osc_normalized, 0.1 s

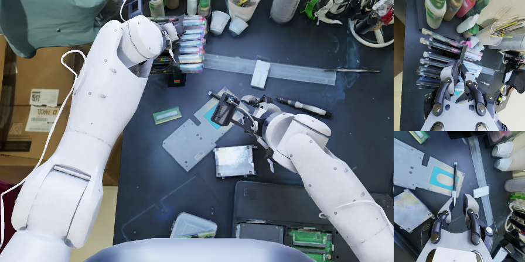R 525 -113 70, 55 35 -76, 82 -40 41, 21. L 684 60 138, 56 -30 -78, 21 -85 48, 0. Camera 185 -5 1017, 28 1 -96, 4 -100 0

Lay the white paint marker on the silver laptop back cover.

[0.016, 0.070, 0.045, -0.041, -0.058, 0.064, 0.63, 0.000, 0.000, 0.000, 0.000, 0.000, 0.000, 1.00]
